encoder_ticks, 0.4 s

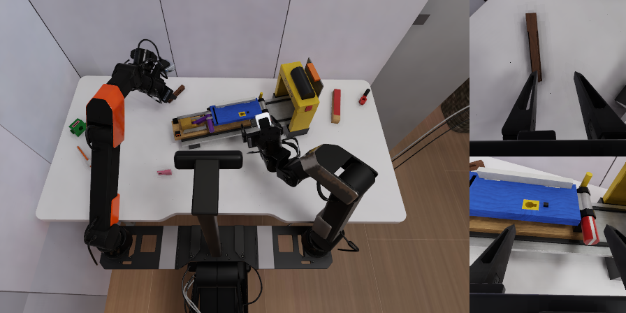R joints 42 98 -27 -53 -29 1, 349 -131 120, 93 20 -31, 25 -96 12, 97. L joints -11 135 -121 43 -18 24, 512 179 60, 39 -38 -84, -65 -76 4, 40. Camera -178 -37 896, 46 -2 -89, -1 -100 2
2521,3167,1737,1442,1723,2058,97,1917,3582,675,2542,1849,2324,40

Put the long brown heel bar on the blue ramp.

2521,3167,1737,1442,1723,2058,97,1934,3589,693,2537,1871,2324,40
